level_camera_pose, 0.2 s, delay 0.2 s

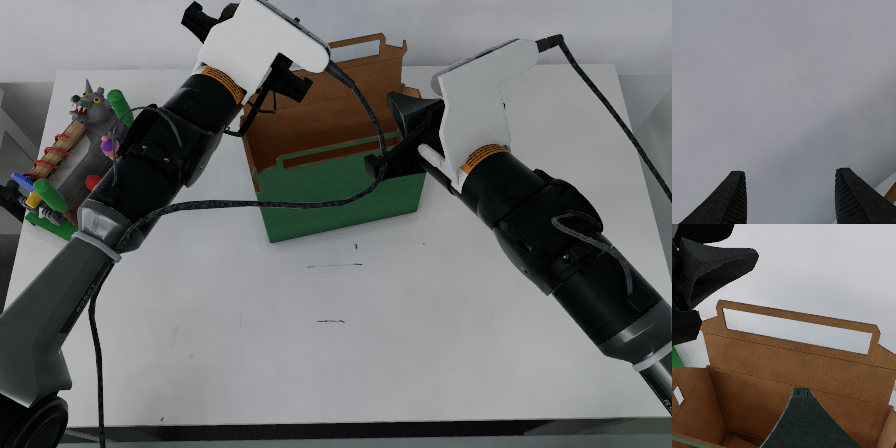R 55 504 362, -47 36 80, 87 4 49, 0. L -75 510 484, 34 25 91, 83 38 -42, 40. Camera 850, -1 91 42, 100 1 0
R514626340453536580587504549000 L481627371534525591583538458040

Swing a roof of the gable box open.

R505630346468558575592499539000 L468630378518538591595518474041
